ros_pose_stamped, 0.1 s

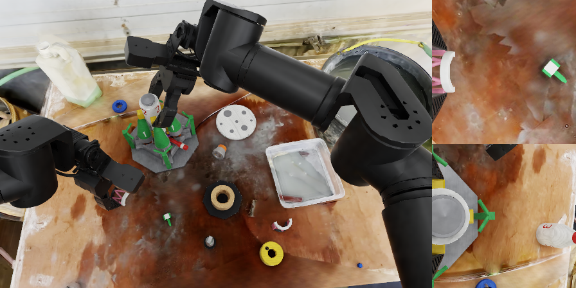R 547 121 155, -9 49 -86, 98 18 0, 74. L 379 228 38, -1 -3 -100, -87 50 -1, 45. Camera 155 -5 761, 44 -3 -90, -7 -100 0
right_pose: {position: {x: 0.5474, y: 0.1206, z: 0.1548}, orientation: {x: -0.619, y: -0.741, z: -0.165, w: 0.201}}
right_gripper: {position: 0.0741}
left_pose: {position: {x: 0.3791, y: 0.2285, z: 0.0384}, orientation: {x: 0.500, y: -0.866, z: 0.011, w: 0.013}}
left_gripper: {position: 0.0452}

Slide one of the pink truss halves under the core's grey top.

right_pose: {position: {x: 0.5473, y: 0.1207, z: 0.1548}, orientation: {x: -0.618, y: -0.741, z: -0.166, w: 0.202}}
right_gripper: {position: 0.0325}
left_pose: {position: {x: 0.3978, y: 0.2255, z: 0.0670}, orientation: {x: 0.520, y: -0.850, z: 0.063, w: 0.051}}
left_gripper: {position: 0.0000}
